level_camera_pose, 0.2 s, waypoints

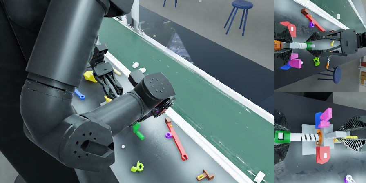R -10 639 535, -33 90 30, 79 9 60, 28. L -81 595 631, 51 50 -70, -81 0 -59, 12. Camera 717, 0 66 75, 100 0 0
R497660384467590530579509560028 L480649408551550430419500441012

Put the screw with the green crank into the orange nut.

R496660385467590530579509560000 L480649408551551431419500441000
